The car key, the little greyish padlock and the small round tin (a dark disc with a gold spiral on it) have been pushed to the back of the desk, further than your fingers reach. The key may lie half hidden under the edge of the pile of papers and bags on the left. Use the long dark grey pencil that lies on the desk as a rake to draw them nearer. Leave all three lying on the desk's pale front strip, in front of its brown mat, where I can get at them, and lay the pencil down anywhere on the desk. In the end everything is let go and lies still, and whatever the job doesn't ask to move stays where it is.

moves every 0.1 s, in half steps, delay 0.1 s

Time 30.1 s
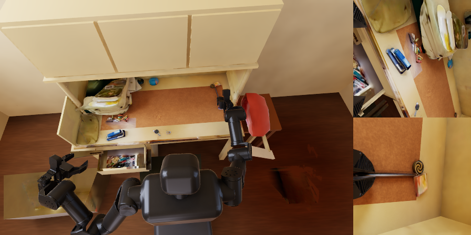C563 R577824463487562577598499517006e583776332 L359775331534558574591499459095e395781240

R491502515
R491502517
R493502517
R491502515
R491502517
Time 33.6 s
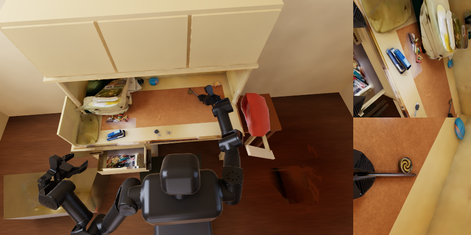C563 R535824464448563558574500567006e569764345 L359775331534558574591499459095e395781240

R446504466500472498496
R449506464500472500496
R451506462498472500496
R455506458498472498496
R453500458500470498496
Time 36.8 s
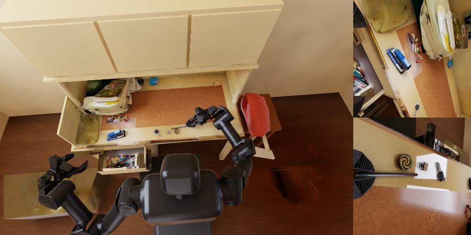C563 R512824404425564484479499598006e586773333 L359775331534558574591499459095e395781240

R496496558
R498500554
R499508534
R499510518
R502508506
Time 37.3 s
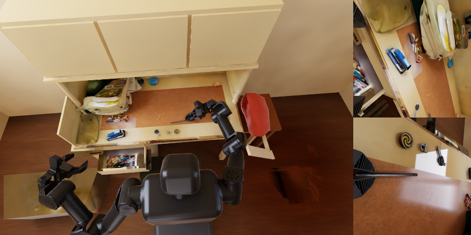C563 R511825414425564485480499598006e575768341 L359775331534558574591499459095e395781240

hold
R498500500500498500516
R498500500500498500516
R498500500500500500513
R500500500500500500505
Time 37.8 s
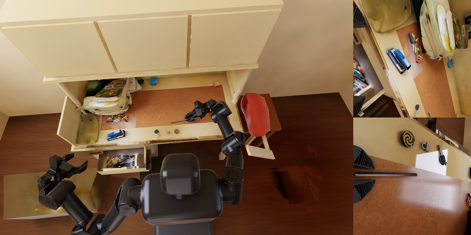C563 R511824414425564484479499598019e573768342 L359775331534558574591499459095e395781240

hold
hold
hold
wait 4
R504490500
R510480503
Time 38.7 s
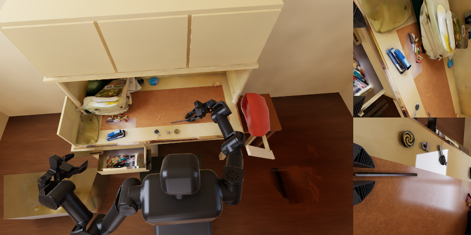C563 R511824414425564484479499598020e576768340 L359775331534558574591499459095e395781240

R528458496500504500505
R543442489500510502505
R563440467502520504506
R573446443502526504500
R584448428500530502505
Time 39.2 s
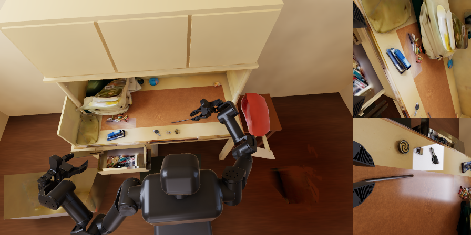C563 R524812409422563495493500600026e595768329 L359775331534558574591499459095e395781240

R580442426502530504500
R580444428502530502500
R580448430500530502500
R567456441500524502500e567454405
R556468450500520500500e550454422
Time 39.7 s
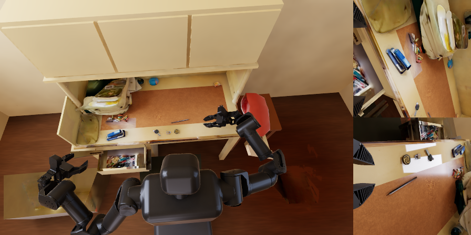C563 R544798393422560517521499598029e620761304 L359775331534558574591499459095e395781240

R535478467500514500500
R526488478500508498500
R511496489
R504498496
hold
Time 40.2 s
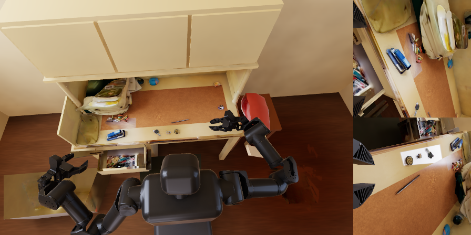C563 R549795389423560523528499596029e626755294 L359775331534558574591499459095e395781240

hold
hold
hold
hold
hold
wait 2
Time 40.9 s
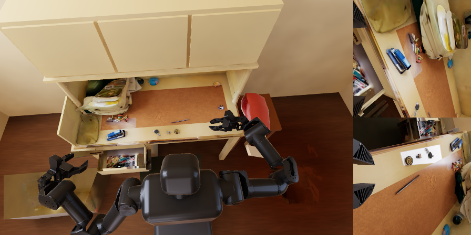C563 R549794389423560523528499596029e626755294 L359775331534558574591499459095e395781240

hold
hold
hold
hold
hold
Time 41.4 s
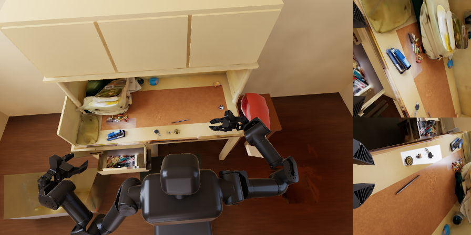C563 R549794389423560523528499596029e626754294 L359775331534558574591499459095e395781240

done
